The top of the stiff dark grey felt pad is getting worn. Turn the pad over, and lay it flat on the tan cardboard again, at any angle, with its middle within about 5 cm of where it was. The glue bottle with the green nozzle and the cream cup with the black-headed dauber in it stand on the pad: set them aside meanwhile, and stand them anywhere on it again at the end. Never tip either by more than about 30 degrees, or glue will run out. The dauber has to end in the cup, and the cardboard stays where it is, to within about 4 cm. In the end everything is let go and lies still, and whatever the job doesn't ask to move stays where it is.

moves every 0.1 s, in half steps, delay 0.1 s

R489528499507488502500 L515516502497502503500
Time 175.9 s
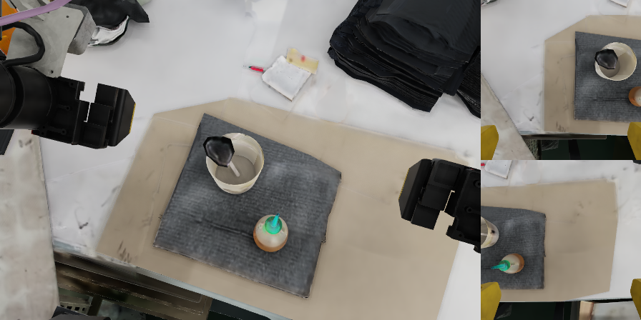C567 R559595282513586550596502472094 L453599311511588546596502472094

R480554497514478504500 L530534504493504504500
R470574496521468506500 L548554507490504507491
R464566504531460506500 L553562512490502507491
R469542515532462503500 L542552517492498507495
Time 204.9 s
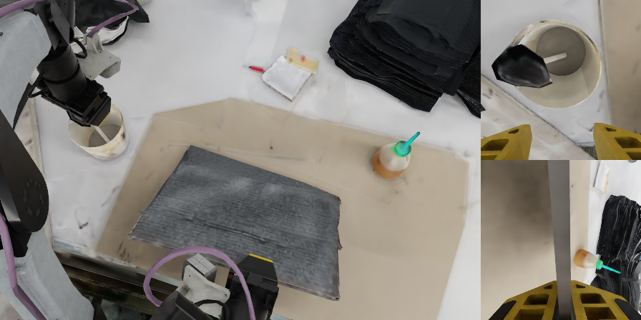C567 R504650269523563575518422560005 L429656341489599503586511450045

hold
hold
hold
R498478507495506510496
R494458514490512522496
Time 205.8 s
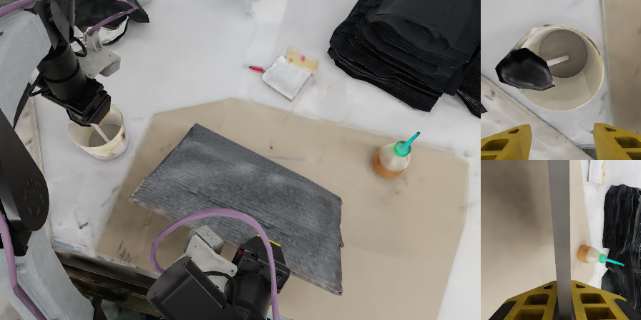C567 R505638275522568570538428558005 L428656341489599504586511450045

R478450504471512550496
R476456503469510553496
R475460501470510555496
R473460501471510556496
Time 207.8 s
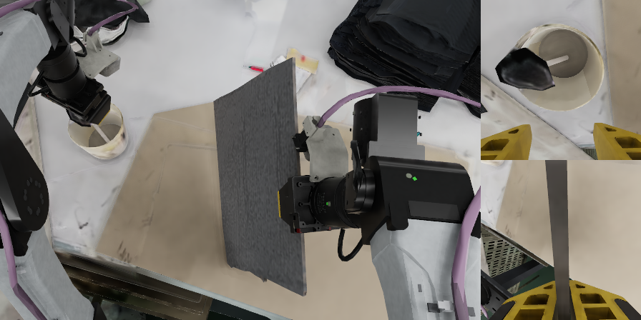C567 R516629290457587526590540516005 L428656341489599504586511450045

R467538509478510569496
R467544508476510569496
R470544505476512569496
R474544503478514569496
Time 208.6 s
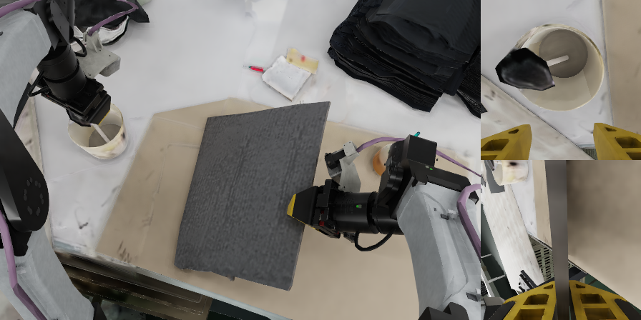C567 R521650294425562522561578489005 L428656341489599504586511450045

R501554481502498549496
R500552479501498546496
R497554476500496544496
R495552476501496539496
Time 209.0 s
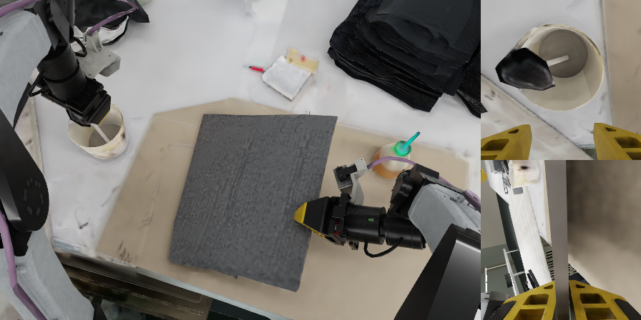C567 R526661294415546525545589491005 L428656341489599504586511450045

R496552478500496535507
R494548481501496531500
R492536481498494523516
R489528482498494515516
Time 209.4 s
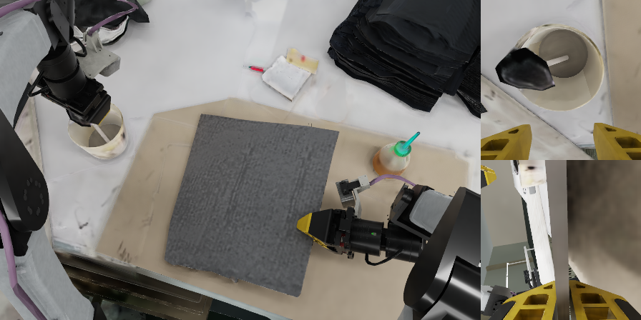C567 R528671292409534525533594493008 L428656341489599504586511450045

R486514489494498502528
R487504498493502490518
R490512501489506476516
R493514504488506466507
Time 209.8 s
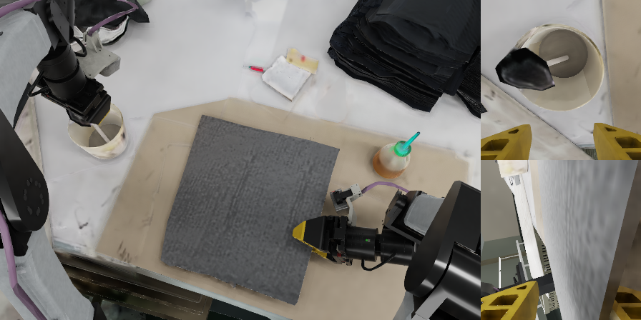C567 R527678289411541520540591492039 L428656341489599504586511450045

R498522509489506462500
R502532508488506460500
R507534504486506460500
R511528501486506458500
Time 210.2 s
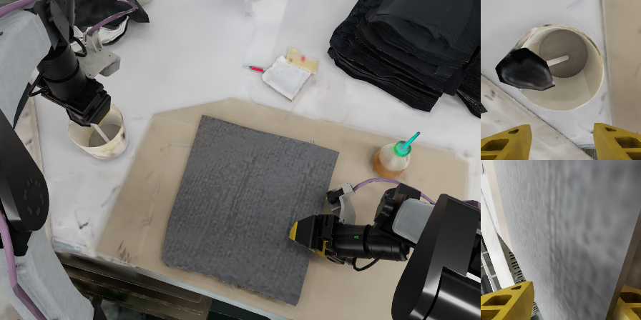C567 R528684289425564518563577487045 L428656341489599504586511450045

R530512495491506469500
R543498490494504481500
R558478483496502493500
R563460480499500498500
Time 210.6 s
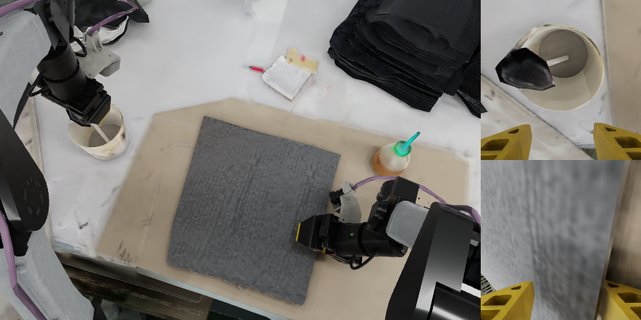C567 R535688289441579517577561481045 L428656341489599504586511450045

R549450484503494503500
R536448494517492501513
R528450504529492498513
R527454515540494493518
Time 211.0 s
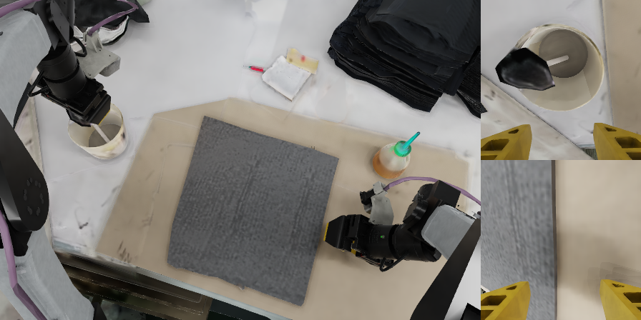C567 R548684289449583521581555481054 L428656341489599504586511450045

R529460523547496489512
R530466531550496485516
R530470539552494485511
R532470545556494484513
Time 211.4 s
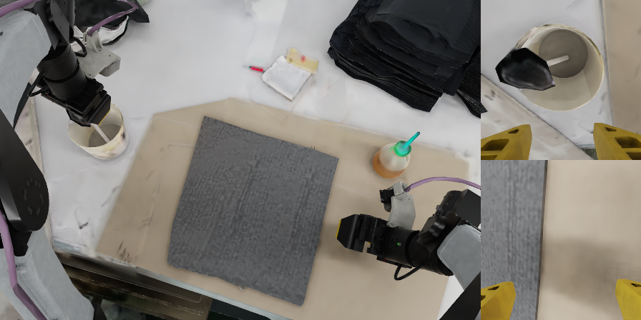C567 R556679291460584537588547489075 L428656341489599504586511450045

R533470549560494483508
R533472551561492482510
R535472555563490482506
R538472558565490479506
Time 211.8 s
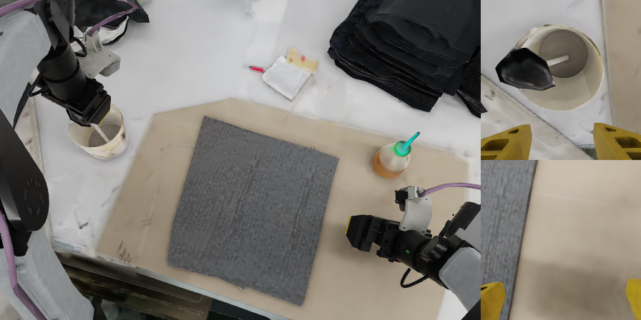C567 R564678294473579556593536495089 L428656341489599504586511450045

R537476556565490479500
R535486555563488480500
R532496551561488480500
R527496549558486479500 L515512496
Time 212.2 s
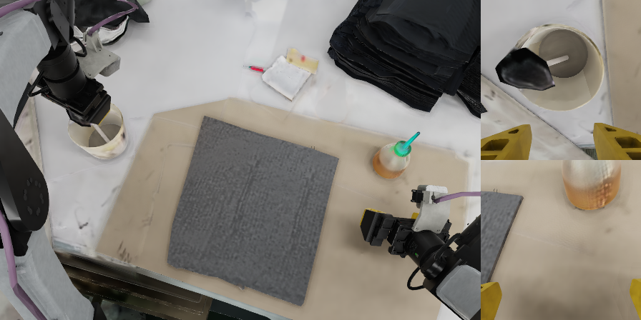C567 R573677300486565574598522500093 L428656341489599504586511450045

R521490544555486480500 L527522492
R516482541549486484500 L536530487
R503478530538484489500 L532522489
R495482524531484493500 L527514494
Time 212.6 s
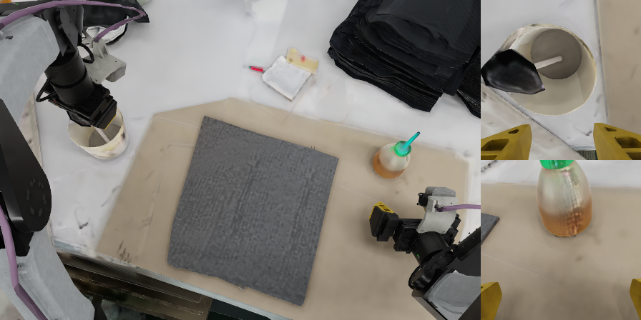C567 R580679304494550586600510502093 L431660340490599502586510450045

R489486520526484497500 L522508496
R486496515522484498500 L523510493
R485500513519484501500 L523506493
R487498512519484501500 L522502496
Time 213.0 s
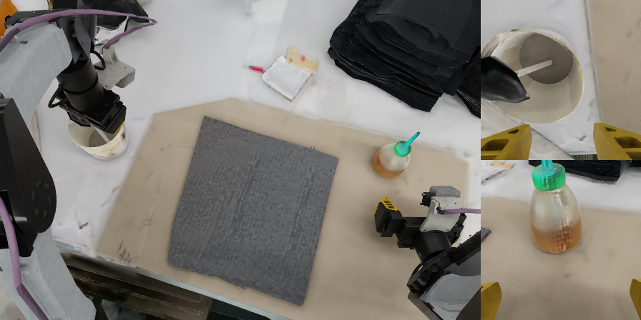C567 R582678306497542591600503502093 L434663339490599501586510451045

R487498512518484499500 L521502494
R487498512518484499500 L521502492
R482498511515484500500 L517500493
R480498510511484503500 L511494495
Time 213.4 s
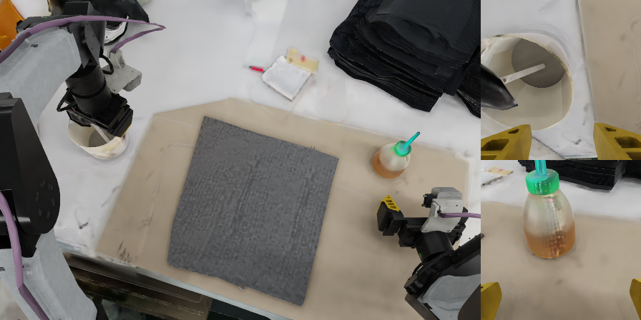C567 R584678307498537593600500502093 L436665339490599501586510451045

R477498507509484504500 L508490498
R476502505508484506500 L507488496
R474506503506484507500 L507488496
R471508502504484507500 L507488494
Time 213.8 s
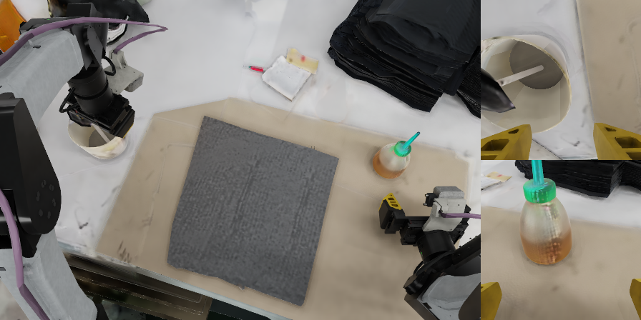C567 R584677307499534594600498502093 L437665339490599502587510451045

R475506501504486507500 L505490496
R480500502504488505500 L504492499
R486498502503490503500
R492498502
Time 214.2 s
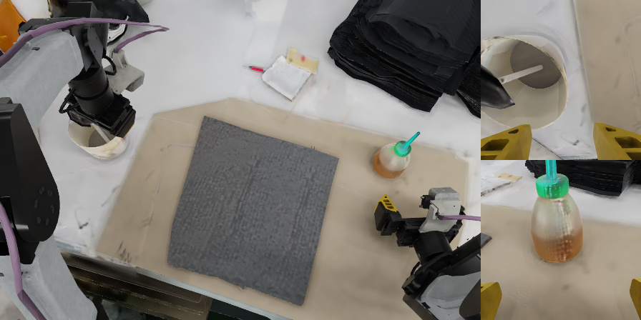C567 R582678307493533594600501507093 L438663338490599503586511451045

R496500499
hold
R499504498
R499504498
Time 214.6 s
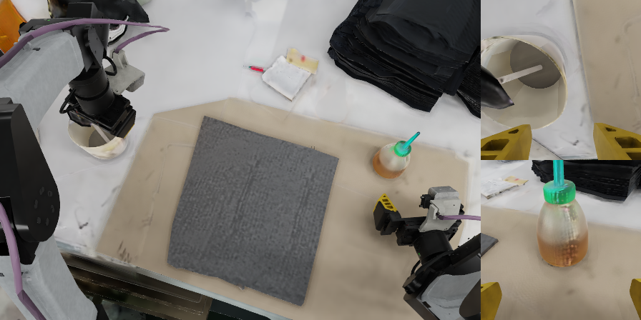C567 R581677308490531594600502510093 L438664338490599503586511451045

R499504498
R501504498
hold
hold
